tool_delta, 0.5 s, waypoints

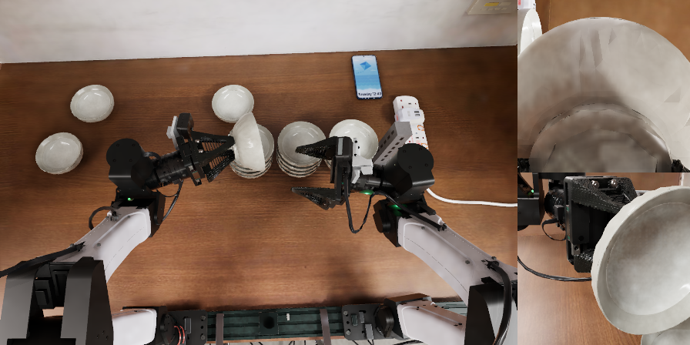R 71 554 218, -99 0 15, 15 3 99, 76. L -64 560 264, 94 1 35, 0 -100 4, 56. Camera 793, -1 93 36, 100 1 0

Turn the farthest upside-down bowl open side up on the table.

R499501515501500500476 L500501500500500501459
